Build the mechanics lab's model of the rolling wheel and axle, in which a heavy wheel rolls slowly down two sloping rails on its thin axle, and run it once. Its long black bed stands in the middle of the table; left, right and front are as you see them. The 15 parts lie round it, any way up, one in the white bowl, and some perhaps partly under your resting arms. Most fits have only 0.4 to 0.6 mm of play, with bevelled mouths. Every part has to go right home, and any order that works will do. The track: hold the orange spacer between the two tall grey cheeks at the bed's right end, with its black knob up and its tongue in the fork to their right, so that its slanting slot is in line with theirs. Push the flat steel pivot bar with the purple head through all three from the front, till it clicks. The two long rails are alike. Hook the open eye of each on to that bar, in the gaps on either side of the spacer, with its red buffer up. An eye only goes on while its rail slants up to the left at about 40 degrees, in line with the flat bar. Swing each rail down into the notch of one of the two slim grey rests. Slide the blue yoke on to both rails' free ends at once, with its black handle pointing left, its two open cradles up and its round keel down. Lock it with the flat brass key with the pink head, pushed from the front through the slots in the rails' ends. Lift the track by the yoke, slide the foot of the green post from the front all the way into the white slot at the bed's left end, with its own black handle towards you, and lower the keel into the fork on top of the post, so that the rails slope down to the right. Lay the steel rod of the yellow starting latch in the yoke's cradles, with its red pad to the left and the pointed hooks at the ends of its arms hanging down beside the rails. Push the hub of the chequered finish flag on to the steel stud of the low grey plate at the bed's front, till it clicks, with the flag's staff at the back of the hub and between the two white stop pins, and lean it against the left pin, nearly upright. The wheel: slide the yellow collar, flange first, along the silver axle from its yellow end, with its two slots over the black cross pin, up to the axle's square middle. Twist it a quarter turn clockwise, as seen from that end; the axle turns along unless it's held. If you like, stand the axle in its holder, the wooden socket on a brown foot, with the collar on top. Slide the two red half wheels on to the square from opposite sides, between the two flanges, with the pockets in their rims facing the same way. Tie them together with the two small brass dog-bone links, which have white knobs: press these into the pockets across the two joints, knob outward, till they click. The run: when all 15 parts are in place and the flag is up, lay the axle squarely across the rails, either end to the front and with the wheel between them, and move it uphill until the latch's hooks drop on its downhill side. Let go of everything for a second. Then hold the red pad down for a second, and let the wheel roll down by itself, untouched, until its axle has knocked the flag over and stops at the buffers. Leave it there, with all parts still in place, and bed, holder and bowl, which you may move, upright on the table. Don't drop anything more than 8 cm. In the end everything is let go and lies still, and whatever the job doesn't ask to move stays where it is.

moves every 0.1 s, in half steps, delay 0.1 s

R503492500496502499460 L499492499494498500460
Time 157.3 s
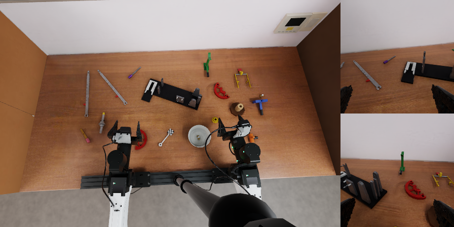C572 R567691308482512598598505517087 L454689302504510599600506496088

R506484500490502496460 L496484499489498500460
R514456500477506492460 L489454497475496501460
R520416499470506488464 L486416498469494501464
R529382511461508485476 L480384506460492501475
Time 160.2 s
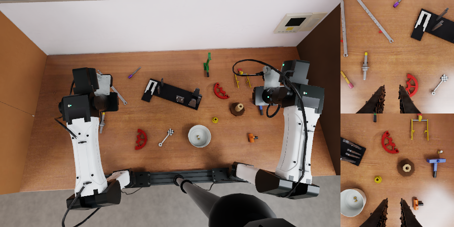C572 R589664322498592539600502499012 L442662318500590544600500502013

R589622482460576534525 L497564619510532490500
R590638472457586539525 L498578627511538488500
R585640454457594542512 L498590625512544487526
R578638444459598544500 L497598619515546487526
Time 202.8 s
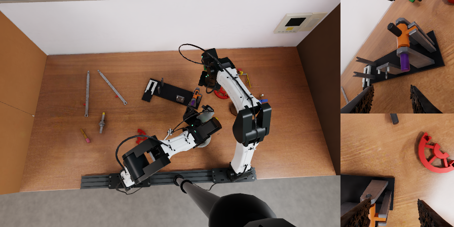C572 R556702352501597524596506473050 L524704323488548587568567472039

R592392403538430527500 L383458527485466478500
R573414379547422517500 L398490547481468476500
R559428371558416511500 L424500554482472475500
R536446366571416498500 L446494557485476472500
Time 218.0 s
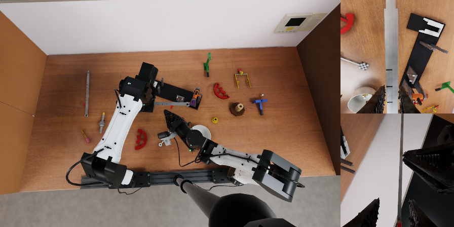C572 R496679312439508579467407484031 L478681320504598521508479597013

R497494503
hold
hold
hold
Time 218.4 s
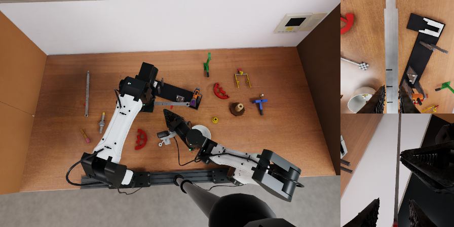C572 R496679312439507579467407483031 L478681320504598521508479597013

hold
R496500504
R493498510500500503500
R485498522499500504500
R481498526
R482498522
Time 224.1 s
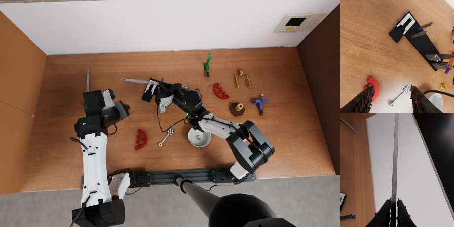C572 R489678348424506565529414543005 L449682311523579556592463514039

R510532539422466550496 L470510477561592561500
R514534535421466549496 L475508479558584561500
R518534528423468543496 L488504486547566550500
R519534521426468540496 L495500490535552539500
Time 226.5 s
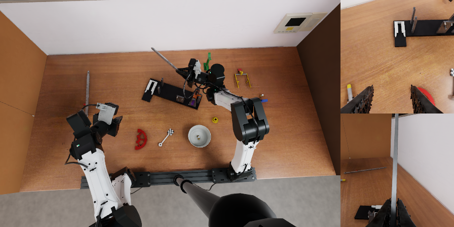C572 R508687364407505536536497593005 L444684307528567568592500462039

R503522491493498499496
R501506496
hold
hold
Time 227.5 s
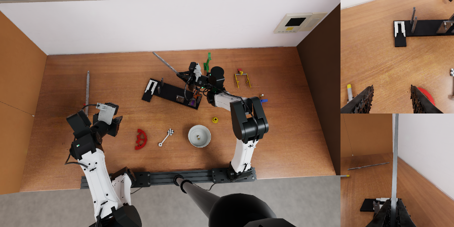C572 R510690362407505535535499594005 L444684307528567568592500462039

R506512500
R504514498
R503508500
R503508500
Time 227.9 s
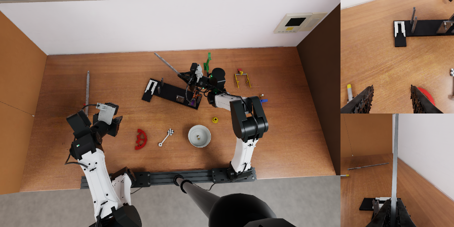C572 R511691362406505535535499594005 L444684307528567568592500462039

R503506500
R500504500
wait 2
R500504500
R503504500
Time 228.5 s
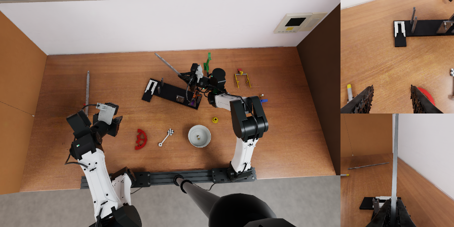C572 R511692362406505535535499594005 L444684307528567568592500462039

R504506498
R504506498
R506506497
R506508497
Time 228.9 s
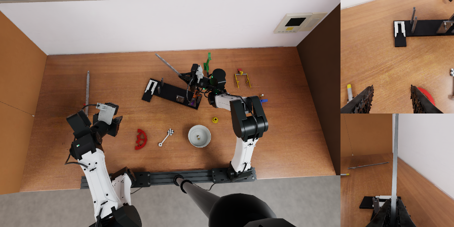C572 R512693362406505535535499594005 L444684307528567568592500462039

R507508498
R507508498
R507508498
R506508497
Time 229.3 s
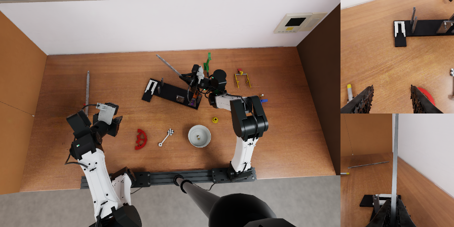C572 R513694362406505535535500594005 L444684307528567568592500462039

R504506498
R503504497
hold
hold
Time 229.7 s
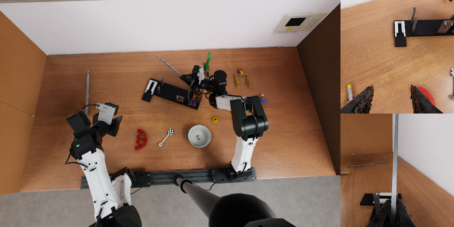C572 R513695361406505535535500594005 L444684307528567568592500462039

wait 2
R503502500
R504502498
R507504498
R507506498
R507506498
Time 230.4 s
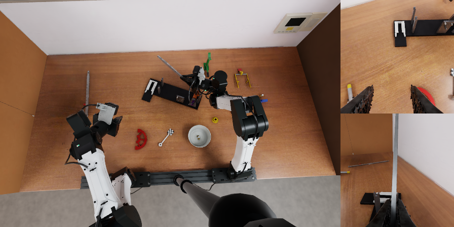C572 R514695361406505535535499594005 L444684307528567568592500462039

R507506498
R506504500
R504502498
hold
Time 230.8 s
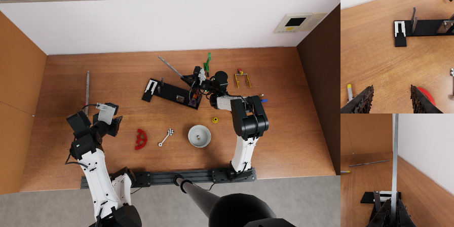C572 R515696361406505535535500594005 L444684307528567568592500462039

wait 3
R499502499500498497496
R496502499
R494504500498498493496
R493506502495498490496
R492504503497500489496
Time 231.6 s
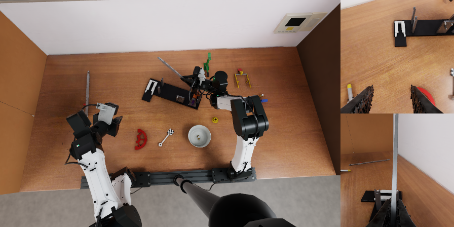C572 R514697361406508534534500594005 L444684307528567568592500462039

R492506503500500489496
R492506503498500487496
R490506505498502487496
R490508505500502486496
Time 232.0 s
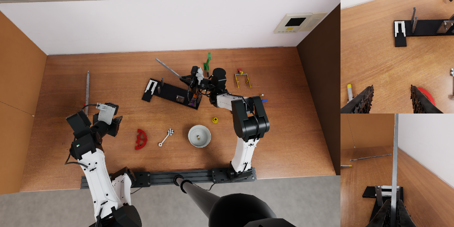C572 R513698361406514532532500595005 L444684307528567568592500462039

R492508506498504484496
R490510507497504483496
R490512507498504482496
R489514509498504479496
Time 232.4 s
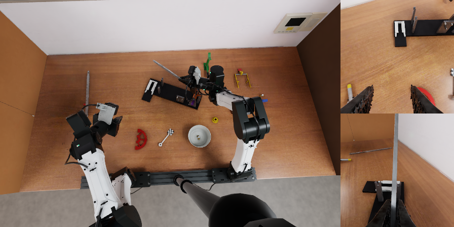C572 R512700361407522531532501595005 L444684307528567568592500462039

R489516509497504477496
R486520509495504473496
R486524509495504470496
R486524509496504469496
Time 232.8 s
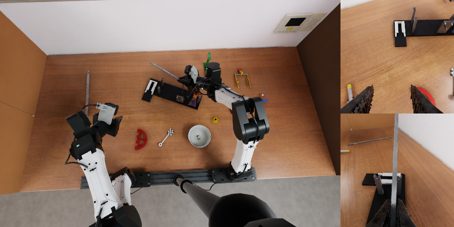C572 R510704362412537529532502595005 L444684307528567568592500462039

R488524510498504470496
R488526510498504470496
R488526513498504470496
R489526514496504469496
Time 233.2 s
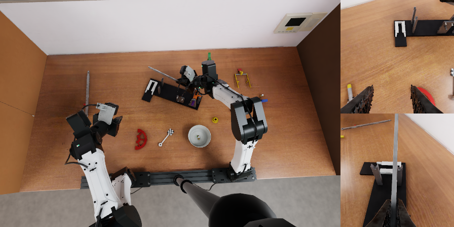C572 R509708362417549528533502594005 L444684307528567568592500462039

R492528514496502469496
R495518514499502477496
R496514513502502480496
R495516511499502480496
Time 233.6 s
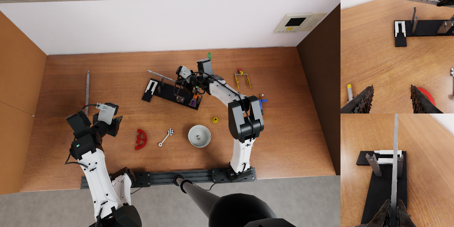C572 R508712362424559526533502594005 L444684307528567568592500462039

R495518511499502480496
R495516511501502479496
R496520510499502477496
R497514511501502482496
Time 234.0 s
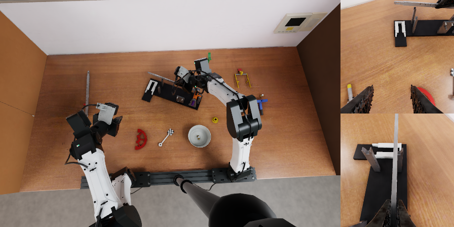C572 R508715362429566524534503594005 L444684307528567568592500462039

R497510511502500486496
R497508509501500487496
R496504507503500489496
R495502509504500490496
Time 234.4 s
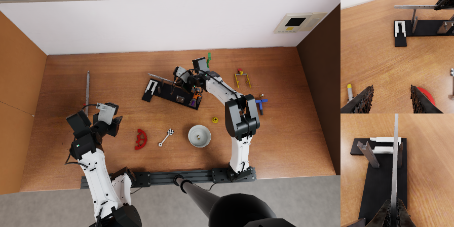C572 R508716362432569523534503594005 L444684307528567568592500462039

R496500510505500491496
R497500509504500493496
R496500507504500493496
R497500506506498494496
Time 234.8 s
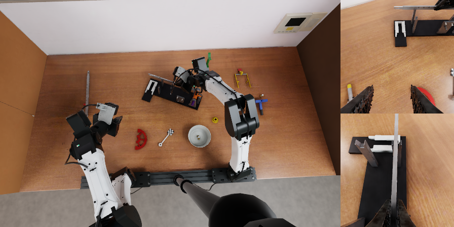C572 R509717363433571523535502594005 L444684307528567568592500462039

R496498504506498497496
R496496504
R496496504
R496496504
R496496504
R497496503
R497496503
R497496503
R497496503
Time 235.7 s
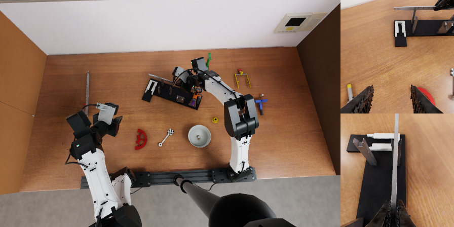C572 R509717363434572524535501594005 L444684307528567568592500462039

R497496503
R497496503
hold
hold
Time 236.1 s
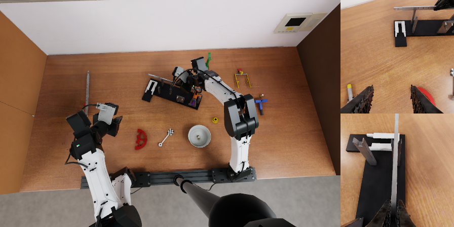C572 R508717363434572524534499594009 L444684307528567568592500462039

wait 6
R500498500500500500528
R500498500499500501528
R501500496497500500518
R503508489492502500500
R503510489492502500500
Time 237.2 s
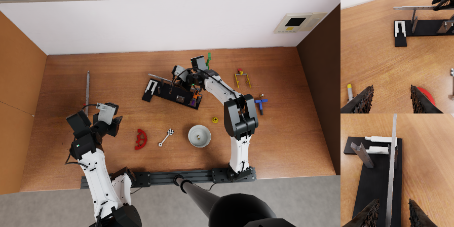C572 R508716364434571525534497594031 L444684307528567568592500462039

R504510490493502502500
R504508490494502500500
R504508490494502500500
R503508491494502500500
R503508491
R503508491
R501504493
hold
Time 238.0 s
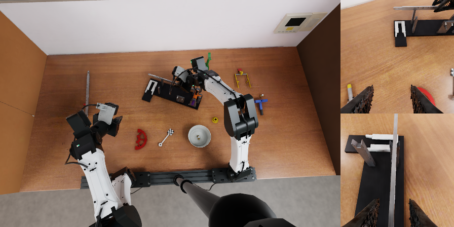C572 R508717363435572524534500594031 L444684307528567568592500462039

R499496501
R499494501
R499496501
R499496501
R499496501
R499494501
R499496501
R499496501
R499496501
R499496501
R499496501
R499496501
R499496501
R499496501
R499496501
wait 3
R507492501 L489496512497498500500
R513488501 L478492523494494500500
R525474497 L445484555489486500500
R534462493 L413470583484480502500
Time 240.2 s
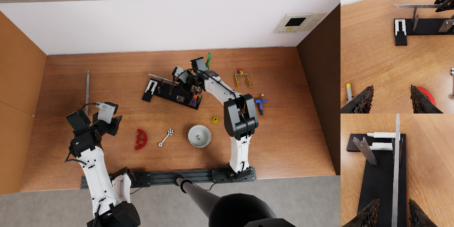C572 R509718362435572522534502594031 L441684310527570566593498463039

R544442492 L388476603480474503500
R553432490507502501500 L377492609476470505500
R562430484 L373512608475470506500
R565432481503502500500 L368528607475468506500
